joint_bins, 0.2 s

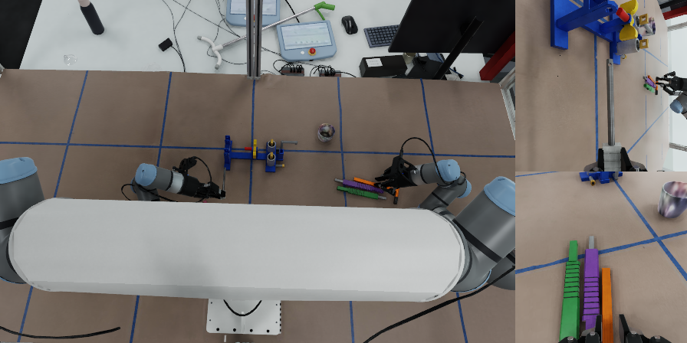R joints 54 -89 68 6 132 0, 445 -537 34, 17 54 -82, 96 -28 1, 24. L joints -29 -111 -83 -178 -118 -95, 350 106 107, -2 -82 -58, -1 -58 82, 22. Camera -153 -25 1505, 40 -1 -92, 2 -100 1

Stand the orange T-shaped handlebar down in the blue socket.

128 128 128 128 128 128 72 128 128 128 128 128 128 1
